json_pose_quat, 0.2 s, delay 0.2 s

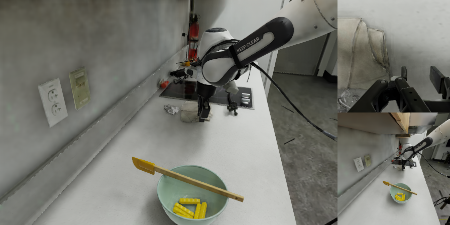R 756 -154 55, 11 -10 -99, -63 76 -15, 35. Camera 370 541 483, 55 -69 -46, -78 -63 2
{"arm": {"position": [0.756, -0.154, 0.055], "rotation": [0.036, -0.341, 0.937, -0.065], "gripper": 0.035}}

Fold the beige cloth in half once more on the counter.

{"arm": {"position": [0.783, -0.173, 0.051], "rotation": [0.028, -0.359, 0.930, -0.069], "gripper": 0.036}}
